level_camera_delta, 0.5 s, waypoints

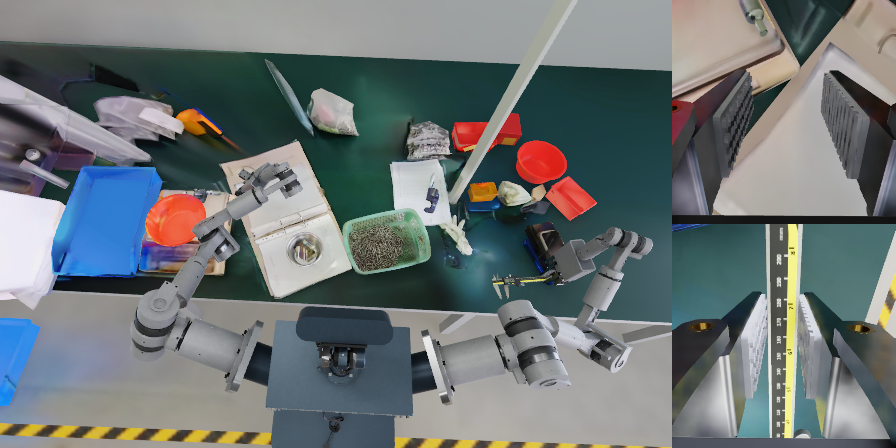R 724 1191 410, -1 100 0, 9 0 -100, 16. L -317 1126 714, -54 79 29, 48 1 88, 37. Camera 1319, 1 89 45, 100 -1 0

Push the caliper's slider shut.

R404449602501498499484 L601474465495578495510
